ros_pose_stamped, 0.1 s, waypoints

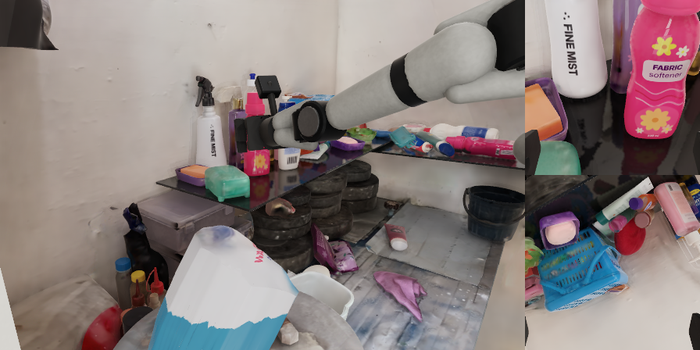R 300 -178 512, 79 2 -61, 26 89 38, 89. L 560 222 407, 83 -48 -28, -50 -87 0, 85. Camera 62 841 574, 58 -75 -31, -79 -61 0
right_pose: {position: {x: 0.2998, y: -0.1775, z: 0.5116}, orientation: {x: 0.207, y: 0.872, z: 0.115, w: 0.429}}
right_gripper: {position: 0.0894}
left_pose: {position: {x: 0.5600, y: 0.2219, z: 0.4073}, orientation: {x: 0.772, y: -0.206, z: 0.581, w: 0.156}}
left_gripper: {position: 0.0845}

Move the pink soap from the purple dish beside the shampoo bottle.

right_gripper: {position: 0.0893}
left_pose: {position: {x: 0.5572, y: 0.2424, z: 0.4139}, orientation: {x: 0.816, y: -0.210, z: 0.521, w: 0.136}}
left_gripper: {position: 0.0900}
